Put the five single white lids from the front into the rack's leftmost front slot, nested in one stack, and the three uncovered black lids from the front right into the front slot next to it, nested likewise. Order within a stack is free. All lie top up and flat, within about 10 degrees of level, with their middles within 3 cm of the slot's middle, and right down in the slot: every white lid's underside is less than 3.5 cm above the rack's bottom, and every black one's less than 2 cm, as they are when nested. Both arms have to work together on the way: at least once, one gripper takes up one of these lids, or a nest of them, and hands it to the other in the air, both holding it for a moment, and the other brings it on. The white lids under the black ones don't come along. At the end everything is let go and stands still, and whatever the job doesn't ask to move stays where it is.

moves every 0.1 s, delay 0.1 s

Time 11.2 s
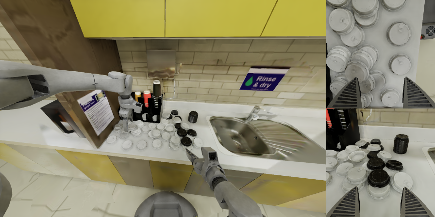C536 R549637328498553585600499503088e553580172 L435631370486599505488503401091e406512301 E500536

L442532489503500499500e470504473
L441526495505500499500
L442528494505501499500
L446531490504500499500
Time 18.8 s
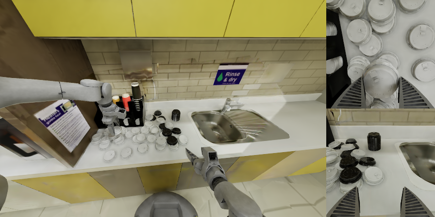C536 R548637331497553585600499504088e554579176 L414634367487598512498512401071e392511290 E500536

B504498481
B504498486
B503498492
hold
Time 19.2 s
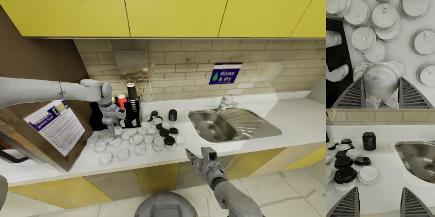C536 R547638330497553585600499504088e553580175 L414634366487598512498512401071e391511289 E500536

hold
hold
hold
L493499502
L485497504501499500500
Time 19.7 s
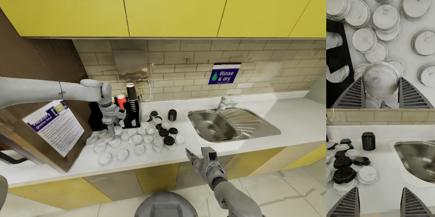C536 R547638330497553585600499505088e553580175 L412634366487598512499512401071e391511288 E500536

L467494509502499501500
L452492514502498501500
L441490517502498500500
L436489518503498500500
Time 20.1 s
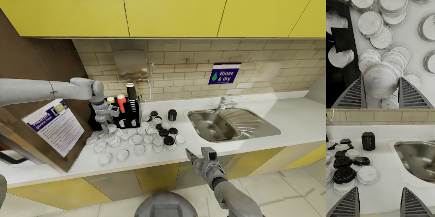C536 R547638330497553585600499505088e553580175 L395631372486598515501515401071e389512285 E500536

L433488518503497500500
L433488518503497500500e502496501
L441489525505498500500e507497510
L450487534506499500500
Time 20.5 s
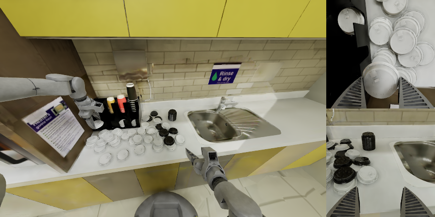C536 R547638330497553585600499505088e553580175 L369627380485597519505520402071e389512285 E500536

L467492543508501501500
L482498549509502501500
L494502536506502501500
L498504523503501501500
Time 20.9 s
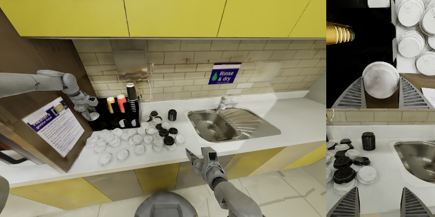C536 R547638330497553585600499505088e553580175 L358624397484594530505531405071e395513293 E500536

L501503511
L503502503
L503501500
L502501500
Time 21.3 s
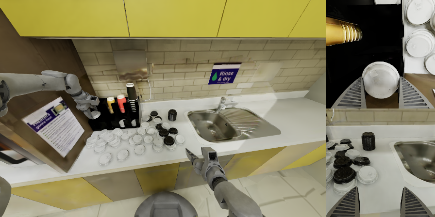C536 R547638330497553585600499505088e553580175 L358625400484594531504532405071e397515297 E500536

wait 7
L500507500
L500514501501501500500
L501529501503501500500
L500541501504500500500
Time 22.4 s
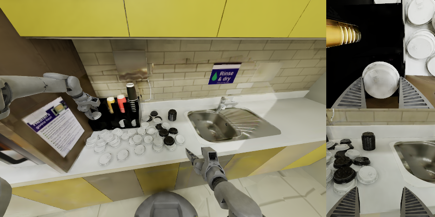C536 R547638330497553585600499505088e553580175 L359630402485593534503535406071e397518297 E500536

L498548498503500500500
L498550497502500501500
L500539497
L500529497501500500500
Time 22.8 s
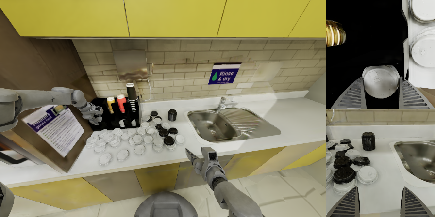C536 R547638330497553585600499505088e553580175 L358647402484591538503539408071e398526299 E500536

L500520500e502515502
L501518500
L500518498
L501516500
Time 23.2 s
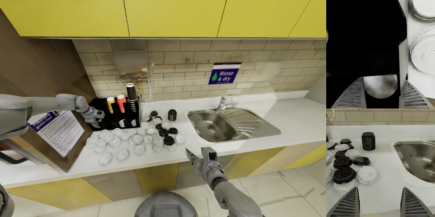C536 R547638330497553585600499505088e553580175 L358654402484591539503540409071e400531300 E500536

L501509501
L501504499
L501500500
hold
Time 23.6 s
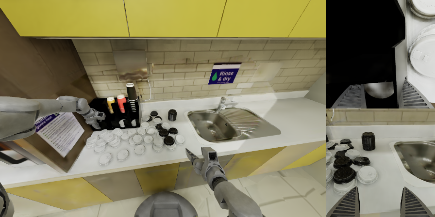C536 R547638330497553585600499505088e553580175 L358656402484591539503540408071e402534302 E500536

hold
L501500503
L501501506
L502502503500501500514
L502502500499501500508
L501496499
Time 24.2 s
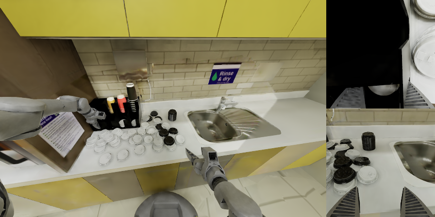C536 R547638330497553585600499505088e553580175 L358656404484591540502540409079e403534303 E500536

L501491499
L499476498
L496464496
L496449496497499501500
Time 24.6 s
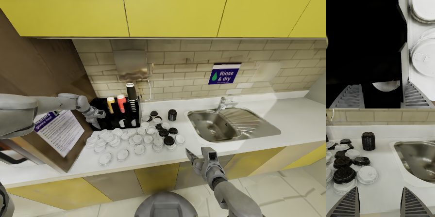C536 R547638330497553585600499505088e553580175 L360649403485591539502539408079e400529301 E500536

L497441495494499500500
L499451499496499500500
L499464501497500500500
L500482501
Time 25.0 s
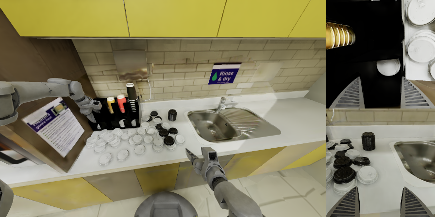C536 R547638330497553585600499505088e553580175 L359631400485594531503532405079e398520299 E500536

L500492503e499500498
Le496501497
L497505494
L498503496
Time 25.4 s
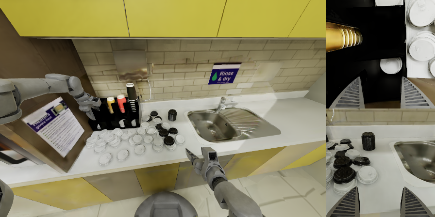C536 R547638330497553585600499505088e553580175 L359628402486594532503533406079e398519299 E500536

L499502497
hold
hold
hold
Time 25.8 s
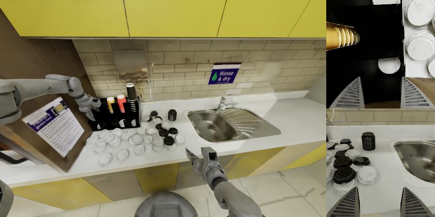C536 R547638330497553585600499505088e553580175 L359629401485594531503532405079e397519297 E500536

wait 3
L502499491499500500500
L504498483497499500500
L508496463494498500500
L514495448492498500500
L529498446493494499513
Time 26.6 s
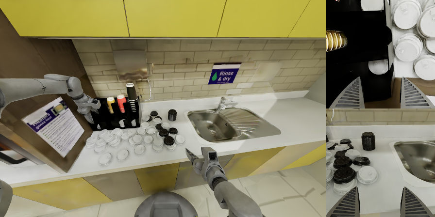C536 R547638330497553585600499505088e553580175 L363629387485596523504523403079e392516290 E500536

L541502449495490498513
L550509453496487499509
L552513455497486499500
L549518451498487499500
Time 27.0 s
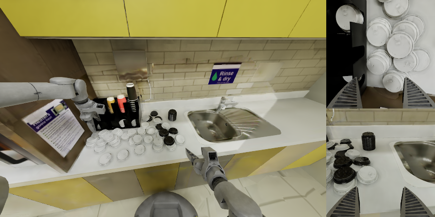C536 R547638330497553585600499505088e553580175 L382632368483598514520517404091e385515279 E500536

L543522446498488499500
L534527440497489499500
L527531436497490499500
L521531437497492500500
